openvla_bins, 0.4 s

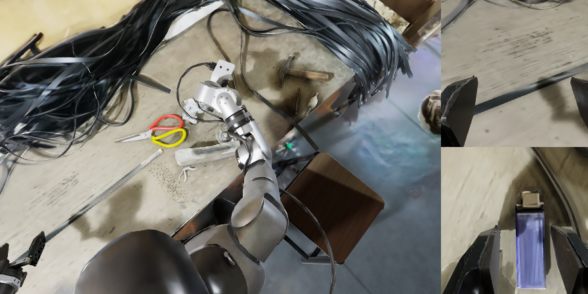R 4 -162 773, 19 -20 96, 93 36 -10, 41. L -438 211 559, -19 -56 81, 95 -32 0, 80. Camera 711, 0 -28 -96

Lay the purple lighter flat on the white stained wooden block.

127 127 127 128 127 128 0 128 128 128 128 128 128 255
